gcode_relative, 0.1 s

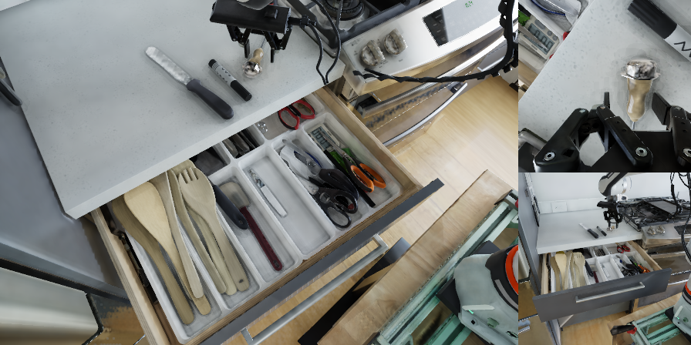R 660 43 29, -2 -2 -100, 82 57 -3, 56. Camera 222 414 574, 35 -29 -89, -64 -77 0

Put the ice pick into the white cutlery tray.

G91 G1 X0.0 Y0.0 Z0.0 A0.1 B0.2 C0.0 S55.8
